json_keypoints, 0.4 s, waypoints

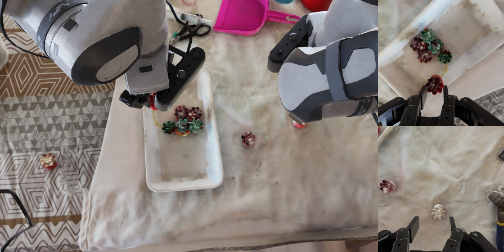R 377 -288 74, 0 -1 -100, 70 -71 1, 54. L 426 21 76, 1 -2 -100, -77 64 -2, 31. Camera 17 -6 849, 40 -5 -92, -8 -100 2
{"right": {"points": [376.5, -286.1, 193.9, 350.7, -261.1, 73.5, 402.8, -314.0, 74.2]}, "left": {"points": [424.8, 23.8, 195.5, 406.6, 37.9, 75.0, 446.0, 5.1, 76.1]}}

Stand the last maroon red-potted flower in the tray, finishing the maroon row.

{"right": {"points": [375.2, -295.1, 184.0, 348.9, -269.7, 63.8, 402.3, -321.5, 64.3]}, "left": {"points": [428.6, 17.8, 187.5, 414.0, 29.9, 67.5, 443.3, 5.6, 67.5]}}
